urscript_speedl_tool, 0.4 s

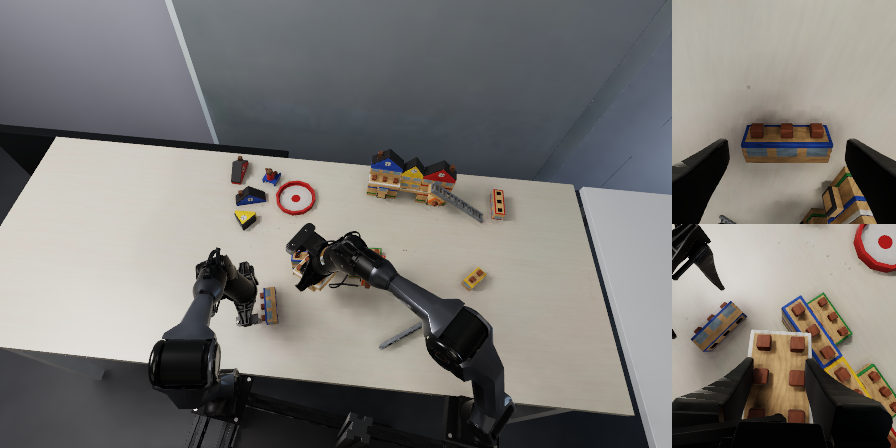R -37 897 415, -37 88 29, 64 2 77, 45. L -186 992 355, 26 97 4, -16 0 99, 97. Camera 1056, 2 86 51, 100 -3 0

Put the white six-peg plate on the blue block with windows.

speedl(in_tool([0.021, 0.017, 0.003, 0.37, 0.19, -0.52]), a=5) # right
rq_move(165) # right
speedl(in_tool([0.000, 0.000, 0.000, 0.00, 0.00, 0.00]), a=5) # left
rq_move(1) # left
